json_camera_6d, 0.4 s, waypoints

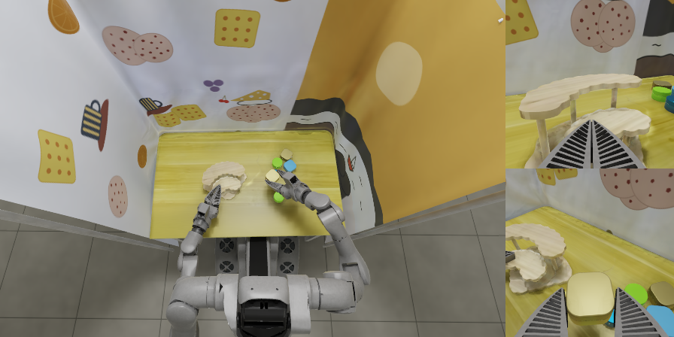R 99 42 1301, -52 -31 80, 74 -62 24, 68. L -173 98 1370, 32 -77 56, 94 31 -12, 0. Camera 1398, 0 -34 -94
{"right": {"position": [0.099, 0.042, 1.301], "rotation": [-0.423, -0.717, -0.554, 0.744, -0.624, 0.240], "gripper": 0.068}, "left": {"position": [-0.173, 0.098, 1.370], "rotation": [0.084, -0.562, -0.823, 0.942, 0.314, -0.118], "gripper": 0.000}}

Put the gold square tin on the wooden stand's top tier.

{"right": {"position": [-0.049, 0.027, 1.296], "rotation": [-0.458, -0.687, -0.564, 0.703, -0.668, 0.243], "gripper": 0.057}, "left": {"position": [-0.173, 0.099, 1.372], "rotation": [0.084, -0.565, -0.821, 0.943, 0.313, -0.118], "gripper": 0.000}}
